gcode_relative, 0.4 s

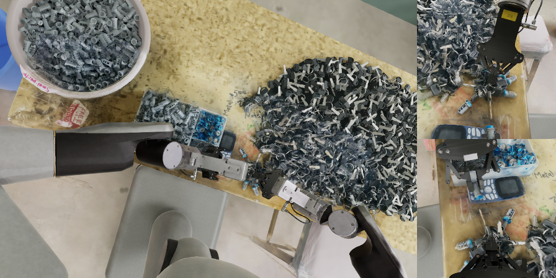R 286 -116 41, 21 65 -73, 97 -22 9, 0. L 283 -1 42, 8 -72 -69, -99 -10 0, 11. Camera 265 189 804, 10 -17 -98, 30 -93 19

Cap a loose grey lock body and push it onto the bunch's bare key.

T1 G91 G1 X-0.6 Y-3.9 Z-0.6
T2 G91 G1 X-2.4 Y-1.5 Z-1.1 A-0.2 B-0.2 C0.5 S0.0
